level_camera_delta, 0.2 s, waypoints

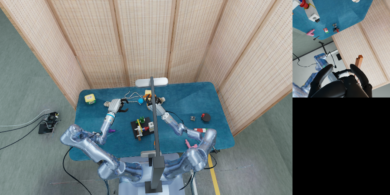R 34 956 622, -36 21 91, -76 -63 -15, 52, tips -36 94 120, -52 132 137, -52 87 95, -55 85 65, -70 83 53. L -147 1049 603, 91 39 15, 3 -42 91, 34, tips 22 98 118, 45 122 139, 38 76 82, 48 74 63, 62 70 51. Camera 1406, -1 84 54, 100 1 0

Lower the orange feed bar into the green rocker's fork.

R500500500500500500450t500500500i500500500 L517489509499504497497t500500500i500500500l500500500
